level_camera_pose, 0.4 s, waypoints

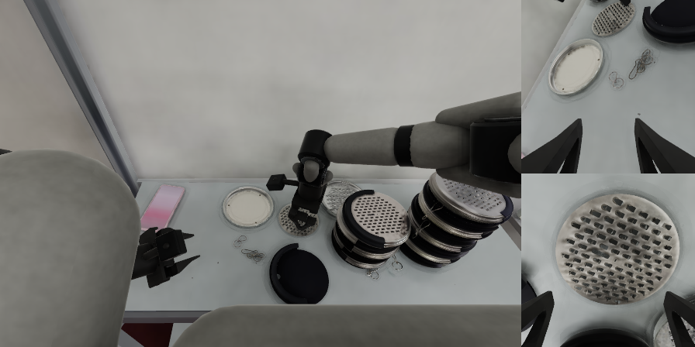R 135 570 417, 3 100 0, 38 -1 93, 89. L -138 507 278, 67 50 54, 35 42 -84, 43. Base. Camera 618, 2 71 71, 100 -2 0
R534643354503600500538499593089 L466627320567550554535542416043 B500500500

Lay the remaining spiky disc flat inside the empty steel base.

R538645355500600500542500591090 L466627320567550554535542416044
